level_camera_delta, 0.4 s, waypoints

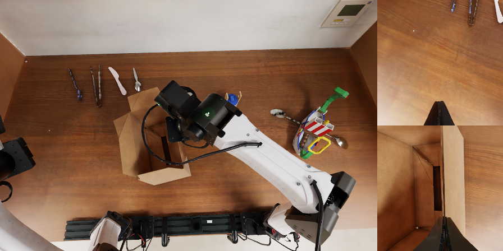R -26 565 207, -25 94 24, 96 20 21, 3. L -391 468 120, -24 82 52, 91 0 42, 0. Camera 793, 0 93 36, 100 0 0

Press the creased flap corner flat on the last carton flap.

R455504509516503464497 L500500500500500500500
